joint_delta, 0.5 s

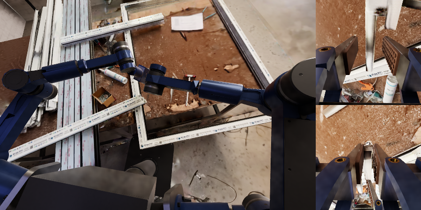R joints 7 69 -82 -98 -65 14, 529 -63 190, 33 13 -93, -88 39 -26, 11. L joints -9 89 -47 99 -66 -137, 581 4 189, 46 -4 -89, -83 33 -45, 34. Camera 142 -175 874, 34 12 -93, 14 -99 -7

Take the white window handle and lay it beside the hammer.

R486442433483503518489 L471468447485477484501
